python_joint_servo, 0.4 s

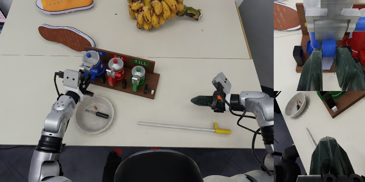R joints -32 -78 13 4 69 52 61, 271 -174 125, 27 82 -51, 67 -54 -52, 0. L joints -27 53 -10 1 -53 29 -6, 404 202 92, 89 -30 -35, -32 -95 1, 14. Camera 79 30 678, 39 -2 -92, -5 -100 0
right.servo_j([-0.550, -1.364, 0.229, 0.063, 1.202, 0.902, 1.057])
right.gripper.move(0.000)
left.servo_j([-0.476, 0.931, -0.168, 0.013, -0.917, 0.511, -0.104])
left.gripper.move(0.014)

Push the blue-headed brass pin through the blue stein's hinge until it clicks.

left.servo_j([-0.477, 0.938, -0.161, 0.013, -0.914, 0.504, -0.102])
left.gripper.move(0.000)
